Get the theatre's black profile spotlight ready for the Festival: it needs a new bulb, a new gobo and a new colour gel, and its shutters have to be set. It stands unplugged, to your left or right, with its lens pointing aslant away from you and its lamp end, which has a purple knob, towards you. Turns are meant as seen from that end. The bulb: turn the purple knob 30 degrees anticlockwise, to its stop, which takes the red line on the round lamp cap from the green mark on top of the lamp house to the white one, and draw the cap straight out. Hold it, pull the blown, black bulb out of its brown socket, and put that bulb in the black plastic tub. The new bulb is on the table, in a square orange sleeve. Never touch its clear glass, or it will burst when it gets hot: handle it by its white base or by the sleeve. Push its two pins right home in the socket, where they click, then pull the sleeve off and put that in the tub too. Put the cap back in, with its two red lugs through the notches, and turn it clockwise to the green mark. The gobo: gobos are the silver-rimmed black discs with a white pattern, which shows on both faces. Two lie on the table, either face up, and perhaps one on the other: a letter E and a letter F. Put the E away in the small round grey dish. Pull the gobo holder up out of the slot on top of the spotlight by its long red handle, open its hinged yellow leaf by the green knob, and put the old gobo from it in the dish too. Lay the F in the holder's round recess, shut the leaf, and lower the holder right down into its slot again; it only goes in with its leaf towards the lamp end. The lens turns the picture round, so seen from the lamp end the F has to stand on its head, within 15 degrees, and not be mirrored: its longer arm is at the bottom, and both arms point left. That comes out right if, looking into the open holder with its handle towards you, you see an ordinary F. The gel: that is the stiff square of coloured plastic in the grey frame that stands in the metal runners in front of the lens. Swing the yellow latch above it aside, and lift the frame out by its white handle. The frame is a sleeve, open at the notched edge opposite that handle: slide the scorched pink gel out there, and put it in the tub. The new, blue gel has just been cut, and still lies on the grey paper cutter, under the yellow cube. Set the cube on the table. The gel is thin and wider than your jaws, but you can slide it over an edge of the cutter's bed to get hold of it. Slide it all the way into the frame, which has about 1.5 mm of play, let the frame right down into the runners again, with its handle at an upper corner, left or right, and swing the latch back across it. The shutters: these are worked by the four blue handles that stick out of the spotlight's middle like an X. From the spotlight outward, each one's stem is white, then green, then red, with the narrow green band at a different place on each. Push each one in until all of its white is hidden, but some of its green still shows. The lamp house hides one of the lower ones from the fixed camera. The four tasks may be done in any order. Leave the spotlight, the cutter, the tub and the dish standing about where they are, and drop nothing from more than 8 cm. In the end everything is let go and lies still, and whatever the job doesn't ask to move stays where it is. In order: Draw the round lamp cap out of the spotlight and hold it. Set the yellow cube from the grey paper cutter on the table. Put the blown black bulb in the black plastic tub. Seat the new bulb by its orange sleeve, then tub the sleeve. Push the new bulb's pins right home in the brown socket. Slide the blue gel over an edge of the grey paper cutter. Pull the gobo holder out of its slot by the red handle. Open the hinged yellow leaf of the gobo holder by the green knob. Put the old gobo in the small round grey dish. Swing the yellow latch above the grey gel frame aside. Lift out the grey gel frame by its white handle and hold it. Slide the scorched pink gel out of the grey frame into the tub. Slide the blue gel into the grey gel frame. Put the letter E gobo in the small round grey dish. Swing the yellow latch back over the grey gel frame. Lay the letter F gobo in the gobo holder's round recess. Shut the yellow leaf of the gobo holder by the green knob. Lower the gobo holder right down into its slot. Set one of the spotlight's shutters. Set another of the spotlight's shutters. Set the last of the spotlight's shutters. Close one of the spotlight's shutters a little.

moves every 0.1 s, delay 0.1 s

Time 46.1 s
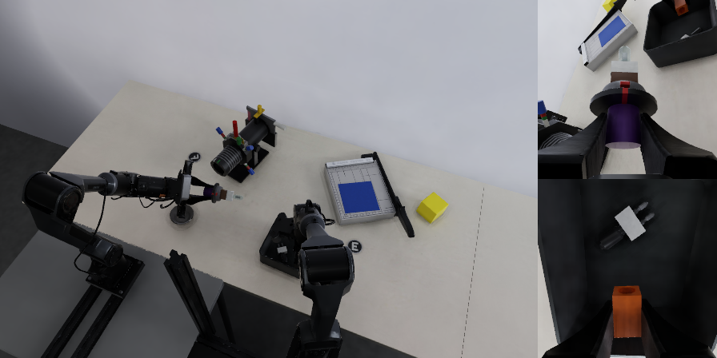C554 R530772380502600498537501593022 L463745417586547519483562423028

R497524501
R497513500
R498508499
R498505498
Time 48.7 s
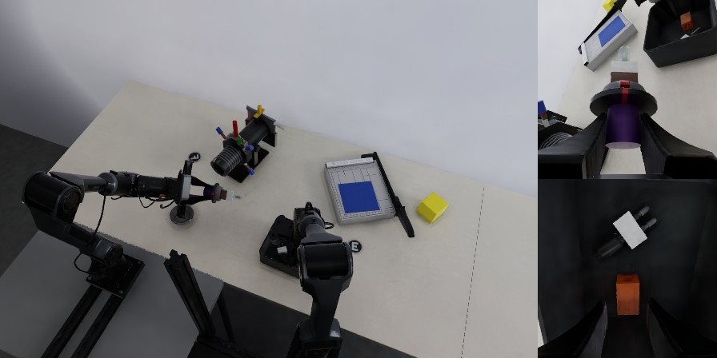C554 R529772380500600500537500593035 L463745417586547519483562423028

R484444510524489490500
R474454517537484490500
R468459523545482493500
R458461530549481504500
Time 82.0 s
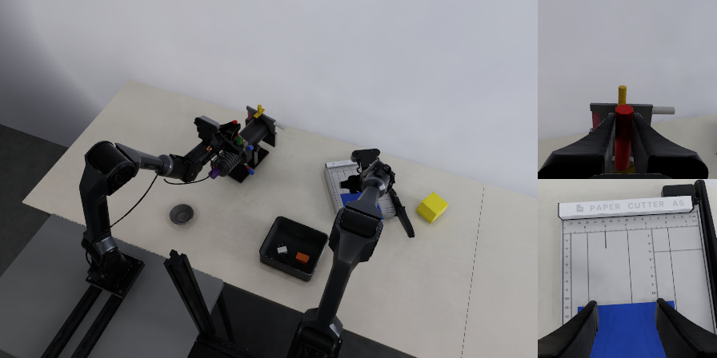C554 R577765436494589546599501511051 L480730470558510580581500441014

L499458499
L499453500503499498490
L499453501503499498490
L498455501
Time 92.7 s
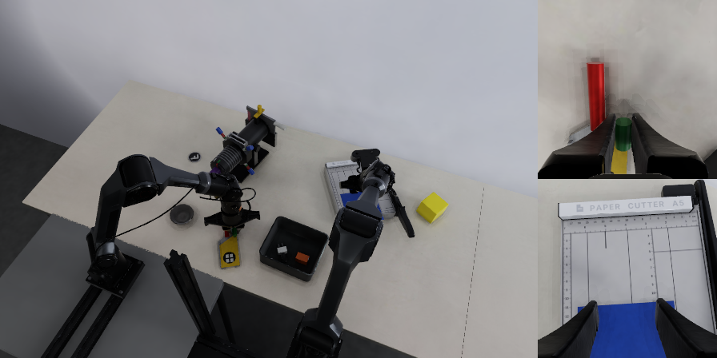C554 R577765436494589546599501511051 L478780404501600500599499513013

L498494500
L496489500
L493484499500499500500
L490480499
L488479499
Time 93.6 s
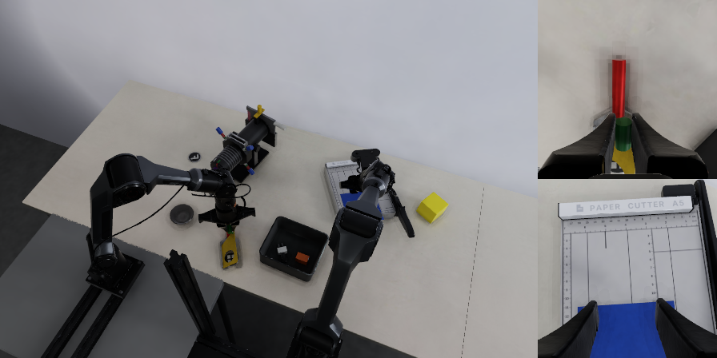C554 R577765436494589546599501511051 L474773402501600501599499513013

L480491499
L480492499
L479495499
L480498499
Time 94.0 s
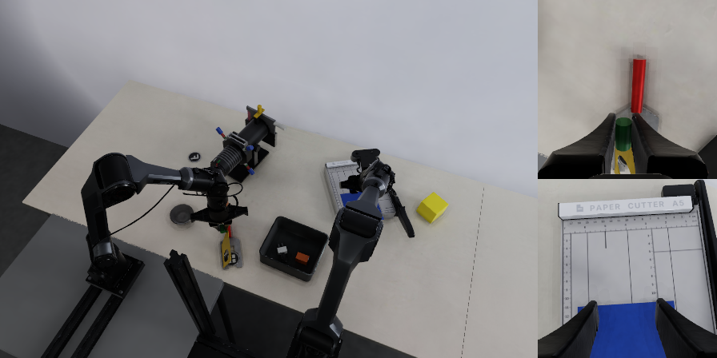C554 R577765436494589546599501511051 L468771402500600500599500513013

L481501499
L481503499
L483505499
L484505499
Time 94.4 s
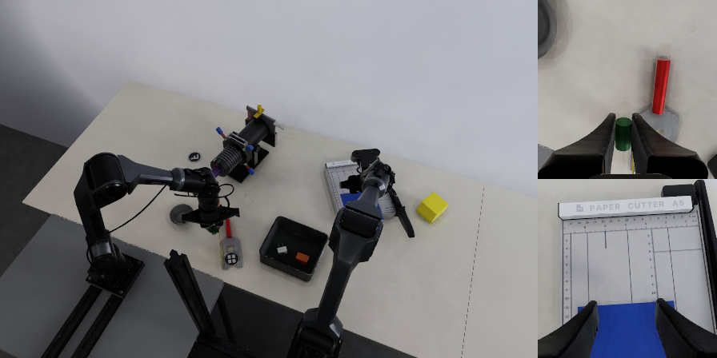C554 R577765436494589546599501511051 L462771401499600500599501514013

L486506500
L487506500
L488505500
L488506500
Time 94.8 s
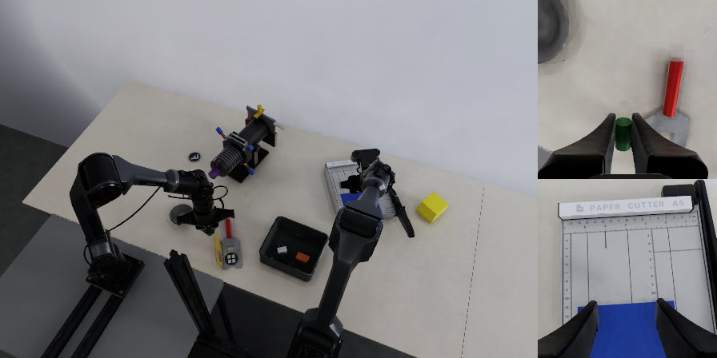C554 R577765436494589546599501511051 L459772400501600501599499513013

L489505500
L490505500
L490505500499499503500
L490505500499499503500
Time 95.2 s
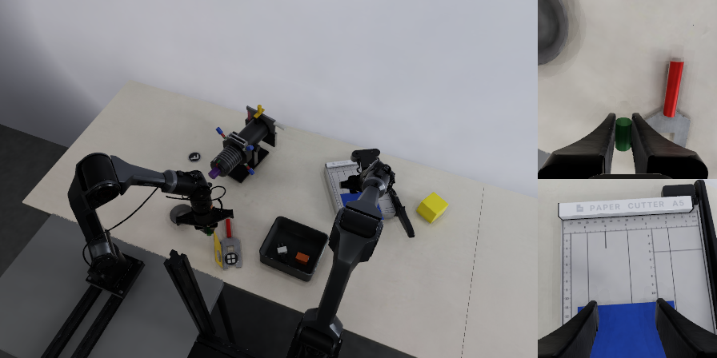C554 R577765436494589546599501511051 L459773401503600501599497513013

L490505499499499503500
L491505500
L491504500
L491504500
L492504499
L492504499
L492504499
L492504499
L492504499
L492504499
L492504499
L493504499
L493504499
L492503499
L492504499499500502516
L492504499499500502516
L494504499499500502510
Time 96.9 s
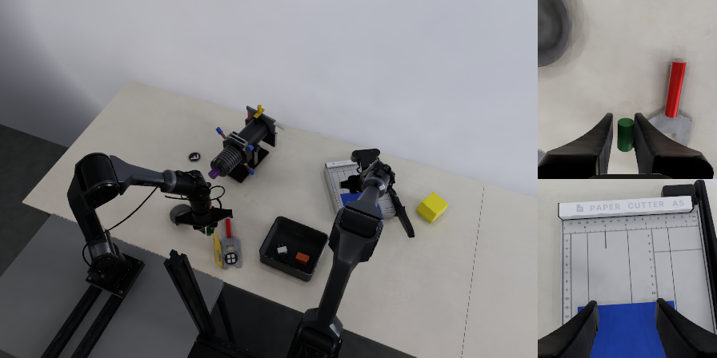C554 R577765436494589546599501511051 L457773401501600501599498514023

L502499500
L506496500
L506496501
L506496501
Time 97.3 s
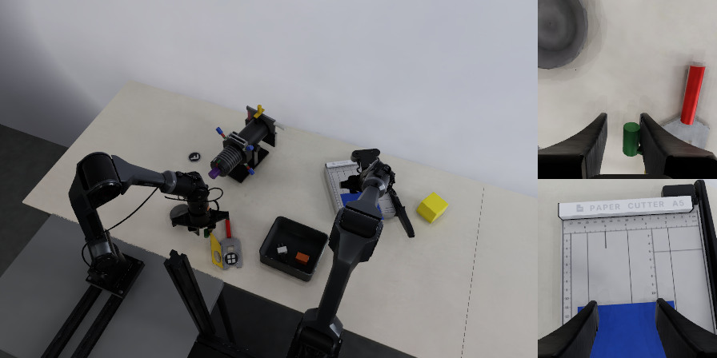C554 R577765436494589546599501511051 L455775400499600500599501514028

L505496501
L504488500
L502481499
L501467499500502499500
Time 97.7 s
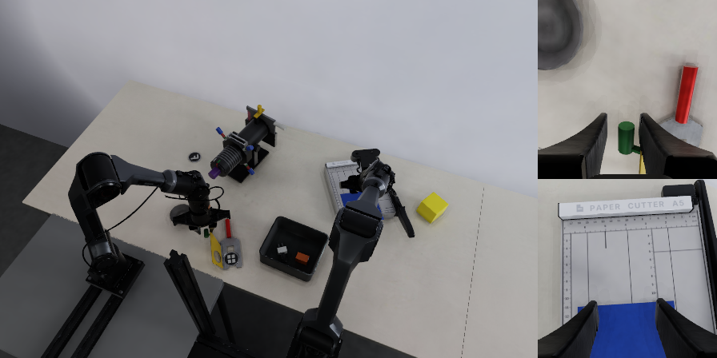C554 R577765436494589546599501511051 L456773401500600501599500514028

L501457497501504499500
L507460492502517498500
L512467487502529497500
L517480482503541497500
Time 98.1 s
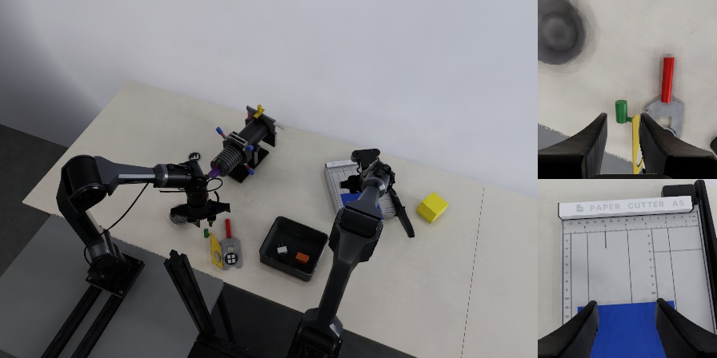C554 R577765436494589546599501511051 L458761400502600502600498504028

L520487480503547497500
L522494479503550498500
L523497479503552498500
L523504479503552500500
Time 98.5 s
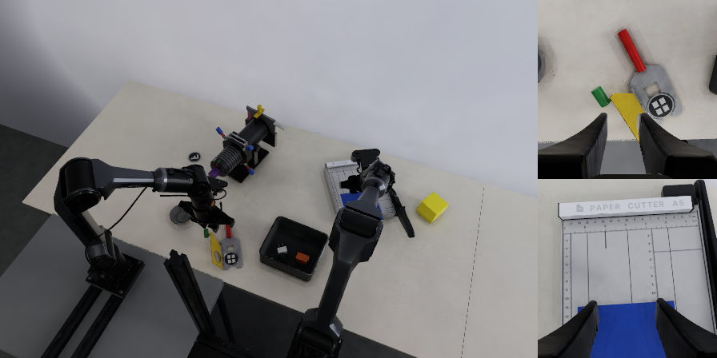C554 R577765436494589546599501511051 L464757394506600503589496454028

L523511478503552502500
L523517477502552504500
L524521478501551505500
L522521482501543504500
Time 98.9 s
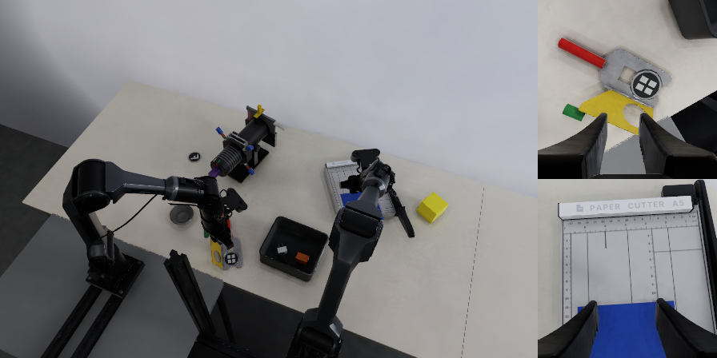C554 R577765436494589546599501511051 L470760387503600501549500413028

L518520486500535503500
L512512492500520501500
L508506496500510500500
L505502498500503499500
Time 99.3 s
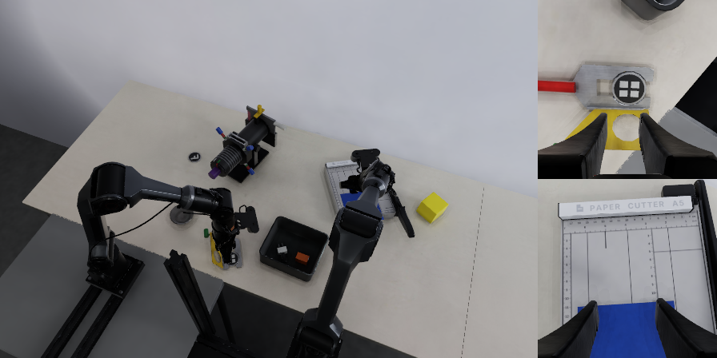C554 R577765436494589546599501511051 L474766383499600501515501401028

L504501498
L503502498
L503502498
L503501498
L502501499
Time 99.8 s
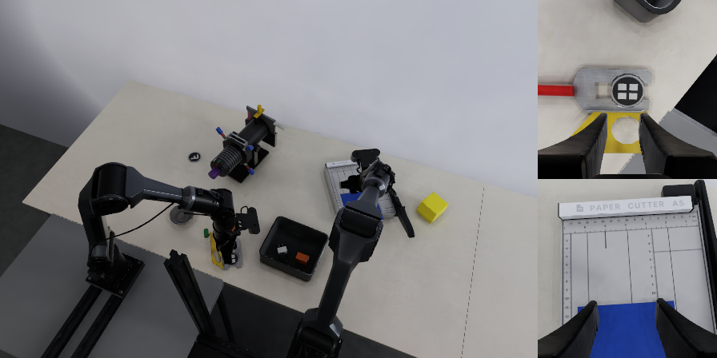C554 R577765436494589546599501511051 L474766383499600501514501401028

hold
hold
hold
hold
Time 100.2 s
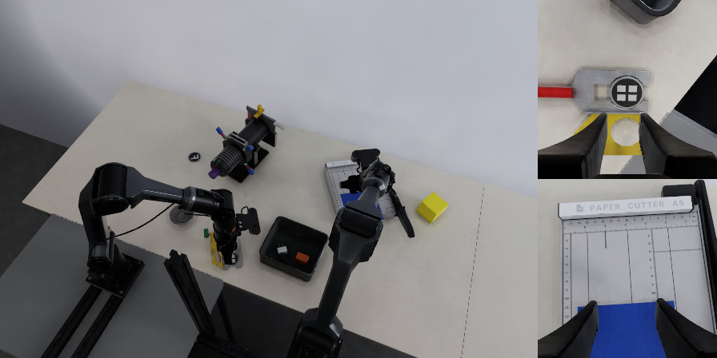C554 R577765436494589546599501511051 L475766383500600501513501401028

L500500500500500500529
L500500500500500500529
L500500500500500500517
hold
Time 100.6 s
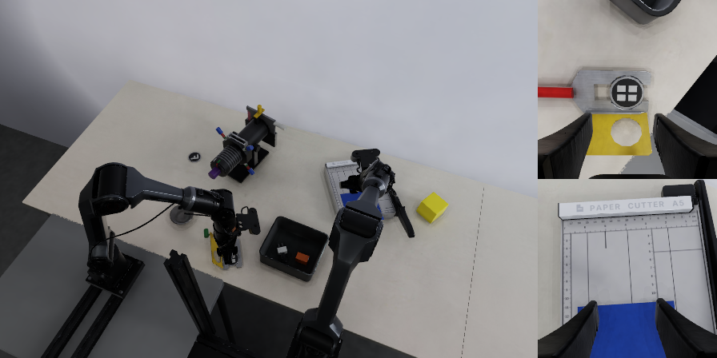C554 R577765436494589546599501511051 L475766383500600501513501401055

hold
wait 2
L500506500
L501513499
L501524498
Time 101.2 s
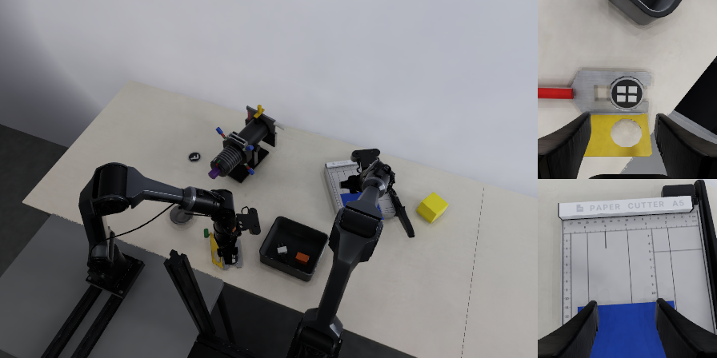C554 R577765436494589546599501511051 L475767383500600501513501401057

L500533498499499500500
L499537498
L499535498
L498528498
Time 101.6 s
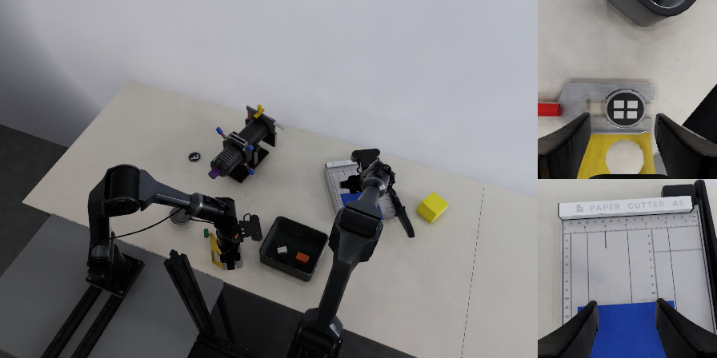C554 R577765436494589546599501511051 L476777382501600501513500401057

L498521499
L497515498
L497511499
L496507498
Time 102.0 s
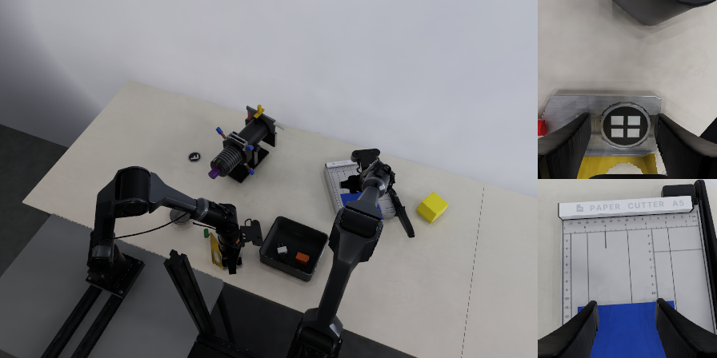C554 R577765436494589546599501511051 L477783382501600501513500401057

L496506498
L496506499
L496507499
L496507498
L496506499
L496506499
L496506498
L496506499
L496506498
L496506498
L496506499
L496506499
L496507498
L496507498
L496507498
L496507498
L496507498
L496507498
L496507498
L496507498
L496507498
L496507498
L496507498
L496507498
L496507498
L496507498
L496507498
L496502498
L496498498
L495489498
L495480498
L495468499
L495461499
L496461499
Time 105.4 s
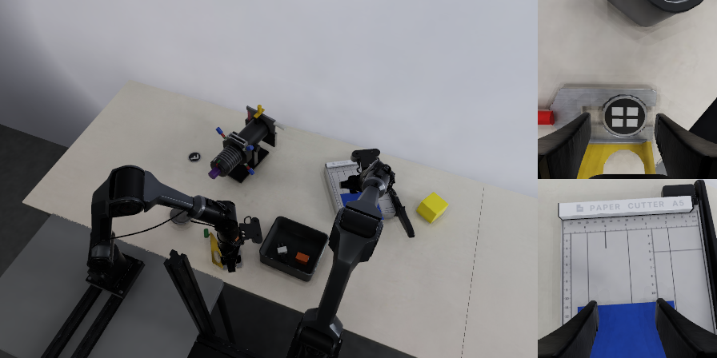C554 R577765436494589546599501511051 L477777382501600501513500401057

L495464500
L495476500
L495487499
L496494499
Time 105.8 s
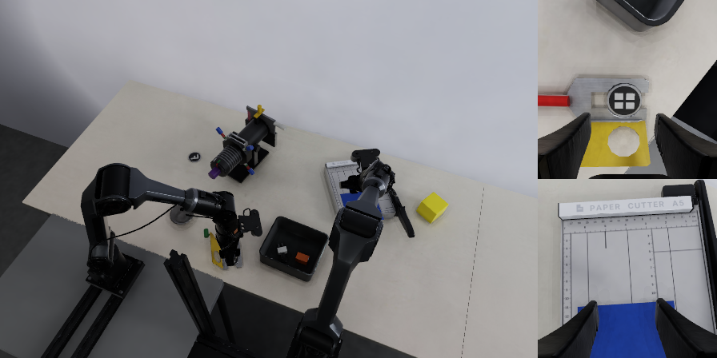C554 R577765436494589546599501511051 L477768382502600501513500401057

L497496500
L497496500
L497496500
L498496500
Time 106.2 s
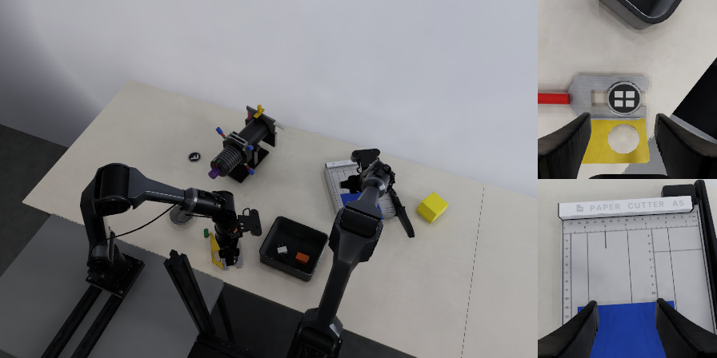C554 R577765436494589546599501511051 L476767382501600500513500401057

L498497500
hold
hold
hold
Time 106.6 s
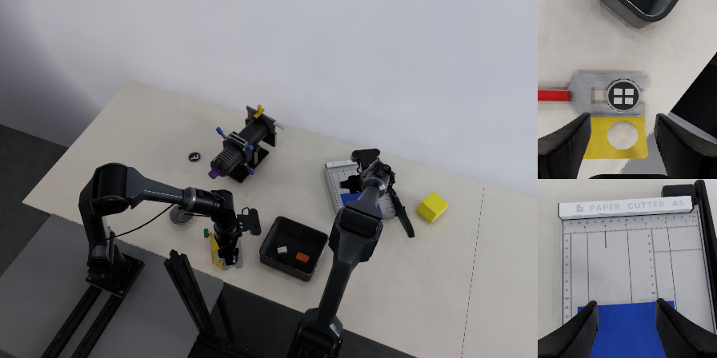C554 R577765436494589546599501511051 L476766382501600500514500401057

hold
L500507500
L500513500
L500525500
L500537500
L500541500
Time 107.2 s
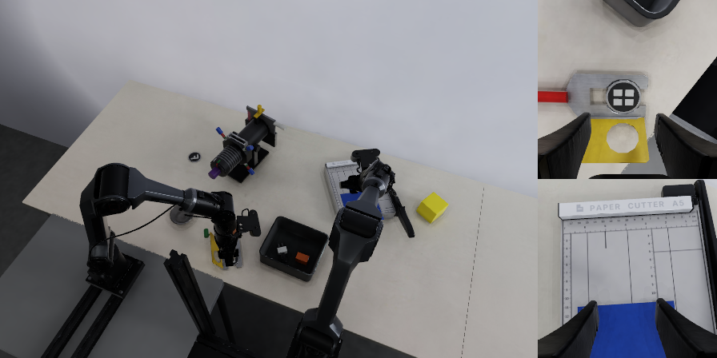C554 R577765436494589546599501511051 L476769382501600500514500401057

L500540500500499501500
L500531500
L500525500
L500518500
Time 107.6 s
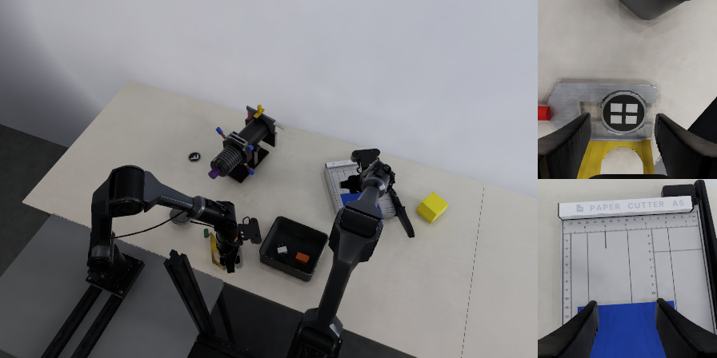C554 R577765436494589546599501511051 L476780382500600500515500401057

L499515500
L499511500
L498509500
L498507500
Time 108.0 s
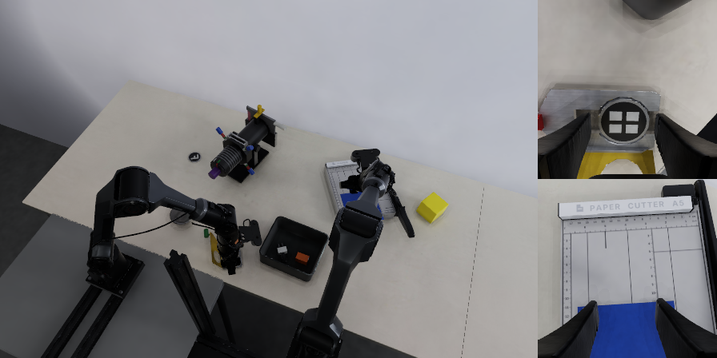C554 R577765436494589546599501511051 L476783382501600500515500401057

L498506500
L498506500
L498506500
L498505500
L498504501
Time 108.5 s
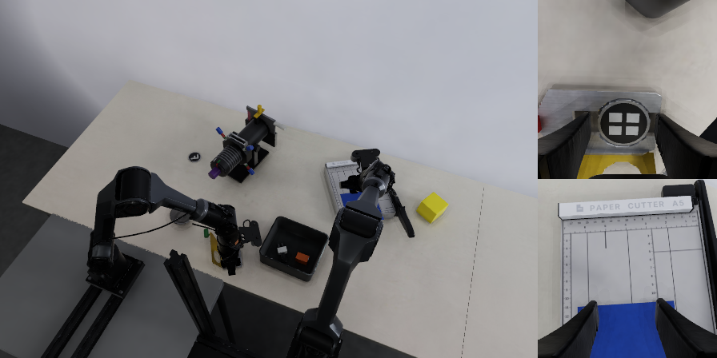C554 R577765436494589546599501511051 L476784382500600500515500401057

L499502501
hold
hold
L500501500500501500460
L500501500500501500460
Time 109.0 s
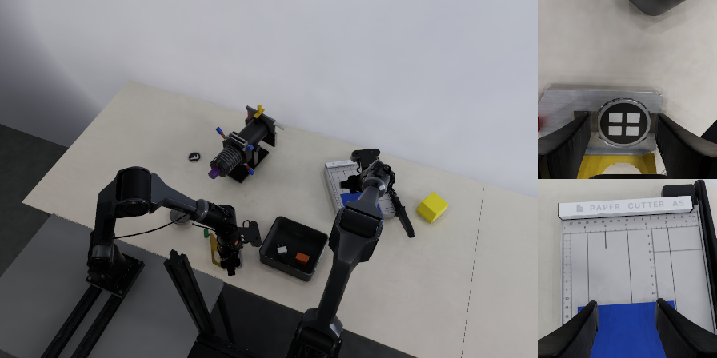C554 R577765436494589546599501511051 L476784382500600500515500401051

L499501500500501501460
L499501500500500501460
L499501500500500501460
hold
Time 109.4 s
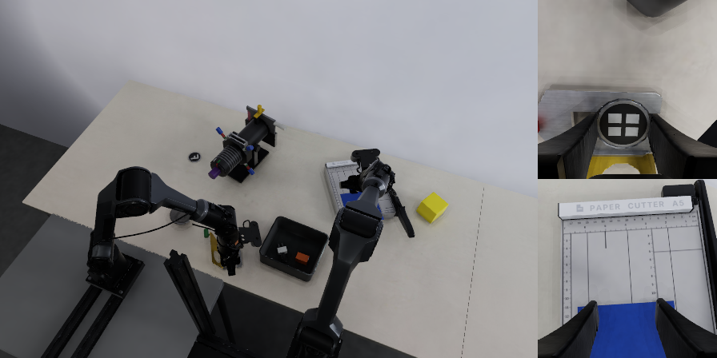C554 R577765436494589546599501511051 L476784382500600500515500401045

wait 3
L499497500
L499492500
L499476500
L500461500
L497443505501498497490
L494433510501496493490
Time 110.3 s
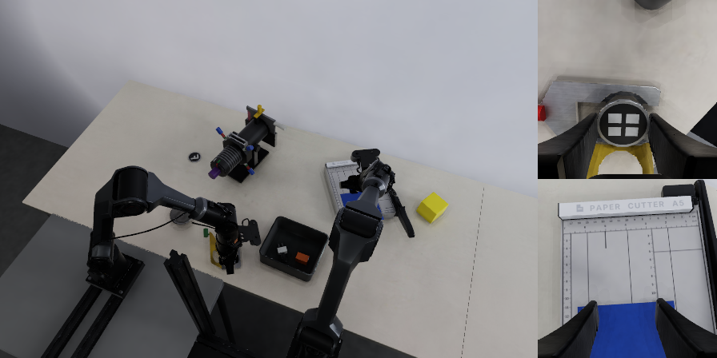C554 R577765436494589546599501511051 L474779381498600499515500401045

L477437525502488489490
L462443539503481486490
L446462550504474488490
L440476554504469490490
